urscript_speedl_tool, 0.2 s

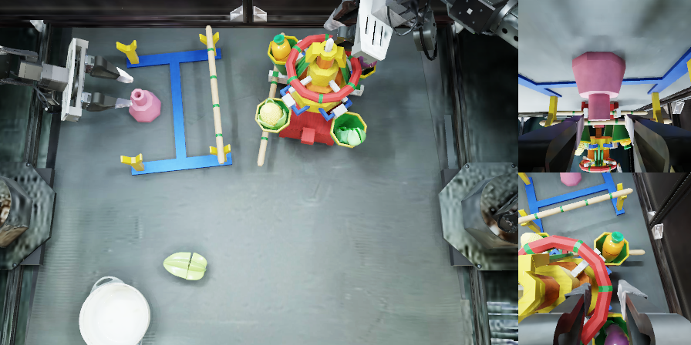R 119 696 422, -50 86 9, 18 1 98, 25. L -251 836 386, 83 55 2, -2 -1 100, 39. Camera 908, 0 97 26, 100 0 0

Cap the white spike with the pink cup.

speedl(in_tool([-0.001, 0.002, -0.037, 0.00, 0.00, 0.00]), a=5) # right
rq_move(153) # right
speedl(in_tool([0.006, -0.007, 0.058, 0.03, 0.02, 0.01]), a=5) # left
rq_move(88) # left
